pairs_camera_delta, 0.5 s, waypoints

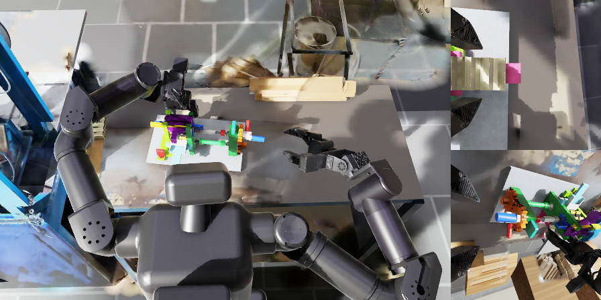R 197 -25 1247, -59 -26 77, 7 -96 -27, 59. L -153 -132 1453, 3 29 96, 99 9 -6, 64. Camera 1276, 0 -52 -85

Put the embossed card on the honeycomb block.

R: position x=+0 y=+0 z=+0 rotation rx=+0.1 ry=+0.0 rz=+0.1 grip=+1 | L: position x=+0 y=-1 z=+1 rotation rx=+0.1 ry=+0.4 rz=-0.1 grip=-32
